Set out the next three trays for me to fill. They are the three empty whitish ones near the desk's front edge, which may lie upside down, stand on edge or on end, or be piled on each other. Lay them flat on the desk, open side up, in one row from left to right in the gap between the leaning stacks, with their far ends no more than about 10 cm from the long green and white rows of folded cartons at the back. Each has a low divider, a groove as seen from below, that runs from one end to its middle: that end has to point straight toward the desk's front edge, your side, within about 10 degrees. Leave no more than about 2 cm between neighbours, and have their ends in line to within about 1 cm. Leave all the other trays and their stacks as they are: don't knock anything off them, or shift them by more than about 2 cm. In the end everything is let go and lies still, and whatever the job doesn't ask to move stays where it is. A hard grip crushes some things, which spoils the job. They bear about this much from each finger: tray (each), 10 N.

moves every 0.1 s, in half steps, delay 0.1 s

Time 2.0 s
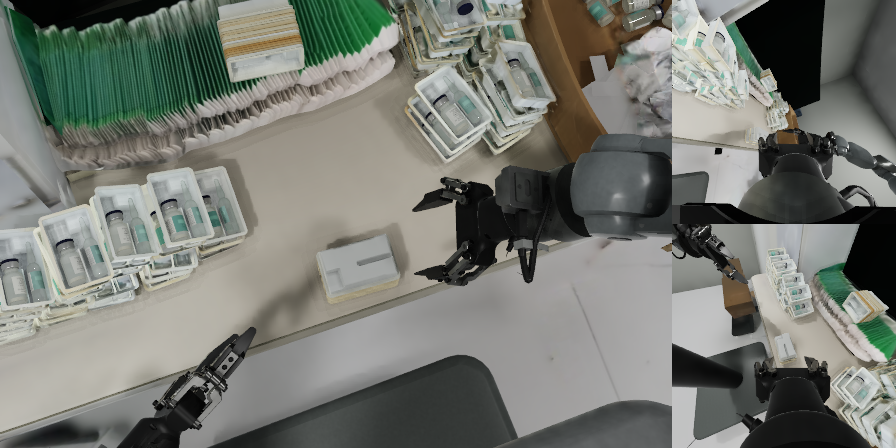C575 R523803327443582501497497600077e635680305 L480776298562514577529405493074e433748155

R473516500500484494500 L515508507495508484500
R470518497498482493500 L520502508494508479500
R466516502500482494500 L515502511498508480500e466502536
R477512499499488496500 L510502507498504487500e453486532
R486512498499492498500 L507508504497504491500
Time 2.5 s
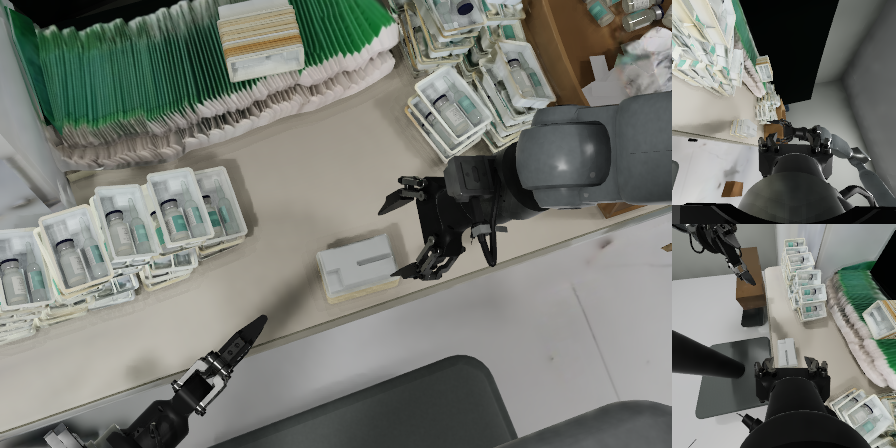C575 R516806327448585492482498598077e620677317 L484776301569504573512401495074e423748163

R489514496499492498500 L511502504497506489500
R490514497499492498500 L508502507497504489500e471492527
R490512497499494498500 L506500506499502491500e460484529
R492512498501496498500 L508506502498504493500
R490512497500494500500 L510502503499504491500
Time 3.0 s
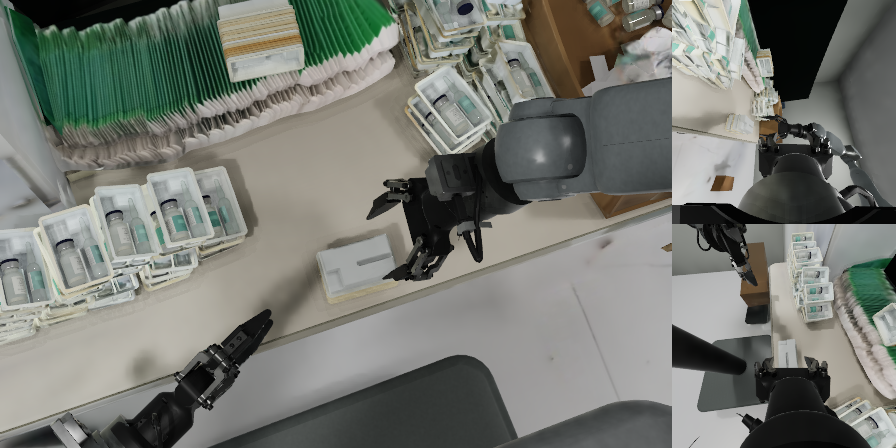C575 R514809327451586488477500597077e614678321 L486776302571500570503400497074e416746169

R490512497498494499500 L507502504499504491500e475492526
R494508500 L503500503498502493500e464480529
R496504499 L499506502
hold
hold
